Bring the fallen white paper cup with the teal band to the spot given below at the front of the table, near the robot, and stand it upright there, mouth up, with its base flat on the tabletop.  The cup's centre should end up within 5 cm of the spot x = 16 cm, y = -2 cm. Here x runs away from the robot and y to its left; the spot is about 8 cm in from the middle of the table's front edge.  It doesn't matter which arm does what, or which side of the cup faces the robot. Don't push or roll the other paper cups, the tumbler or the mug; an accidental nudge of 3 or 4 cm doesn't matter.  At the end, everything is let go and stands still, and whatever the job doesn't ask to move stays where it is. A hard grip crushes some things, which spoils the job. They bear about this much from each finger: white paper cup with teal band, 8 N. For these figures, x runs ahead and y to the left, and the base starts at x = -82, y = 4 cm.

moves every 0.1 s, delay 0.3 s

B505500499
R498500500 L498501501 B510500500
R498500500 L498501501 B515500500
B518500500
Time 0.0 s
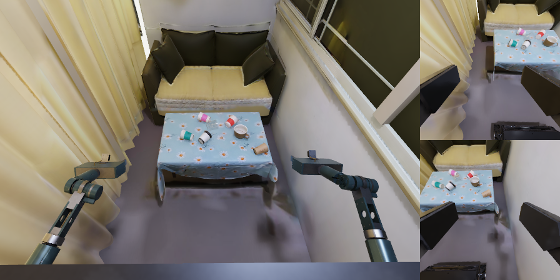C550 R605684376499566575600502499080e609642237 L397687373498567574600500502080e396643234 E500550

B519500500
B519500500
B519500500
B519500500
B519500500
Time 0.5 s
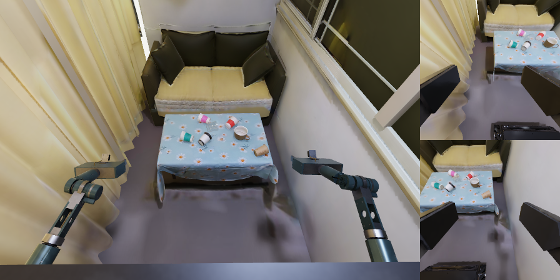C550 R605684376499566575600502499080e609642236 L397687373498567574600500502080e396643233 E500550

B519500500
B519500500
B519500500
B520500500
B520500500
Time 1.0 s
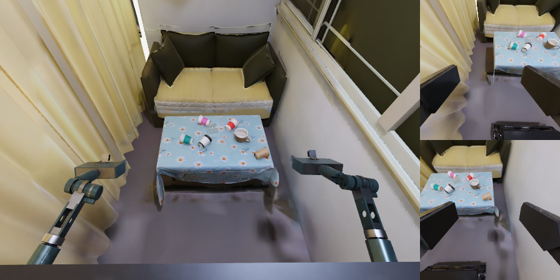C550 R605684376499566575600502499080e609642236 L397687373498567574600500502080e396643233 E500550

B520500500
B519500500
B519500500
B519500500
B519500500
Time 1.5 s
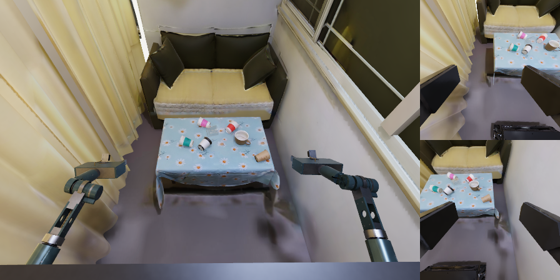C550 R605684376499566575600502499080e609642236 L397687373498567574600500502080e396643233 E500550

B519500500
B519500500
B519500500
B519500500
B519500500
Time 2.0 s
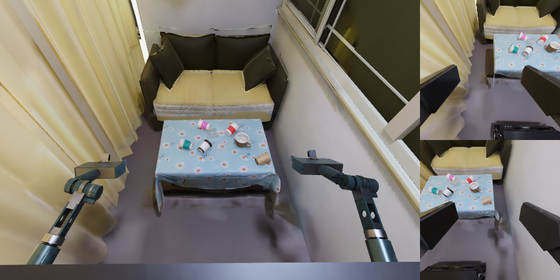C550 R605684376499566575600502499080e609642236 L397687373498567574600500502080e396643233 E500550

B519500500
B519500500
B519500500
B520500500
B520500500
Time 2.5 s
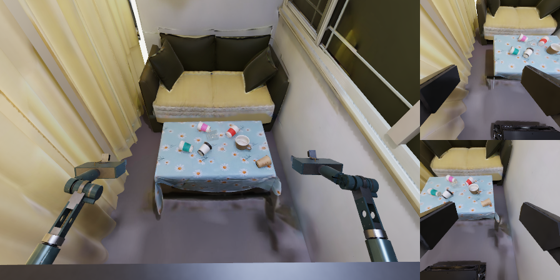C550 R605684376499566575600502499080e609642236 L397687373498567574600500502080e396643233 E500550

B520500500
B519500500
B519500500
B519500500
B519500500
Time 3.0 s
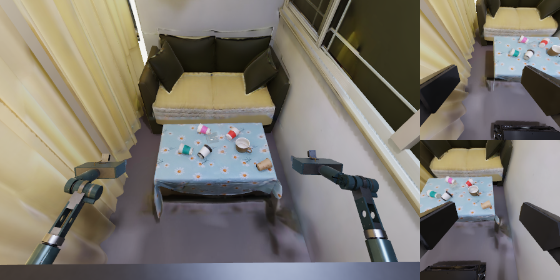C550 R605684376499566575600502499080e609642236 L397687373498567574600500502080e396643233 E500550

B519500500
B519500500
B519500500
B519500500
B519500500
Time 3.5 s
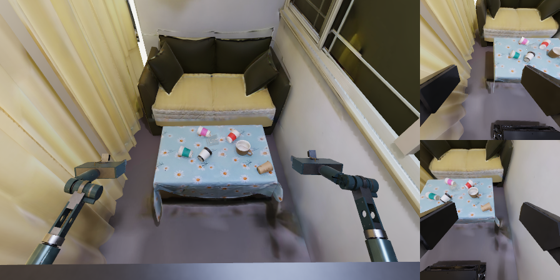C550 R605684376499566575600502499080e609642236 L397687373498567574600500502080e396643233 E500550

B519500500
B519500500
B519500500
B519500500
B519500500
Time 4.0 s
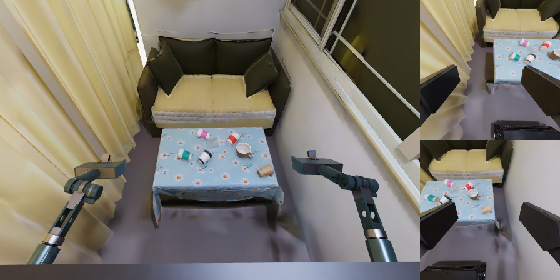C550 R605684376499566575600502499080e609642236 L397687373498567574600500502080e396643233 E500550

B520500500
B520500500
B520500500
B519500500
B519500500
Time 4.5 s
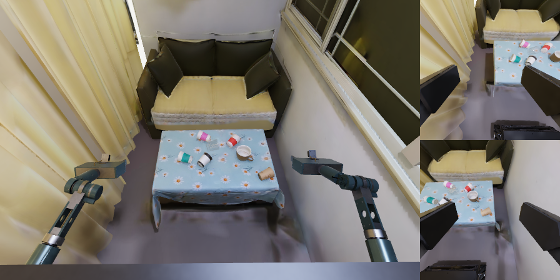C550 R605684376499566575600502499080e609642236 L397687373498567574600500502080e396643233 E500550

B519500500
B519500500
B519500500
B519500500
B519500500
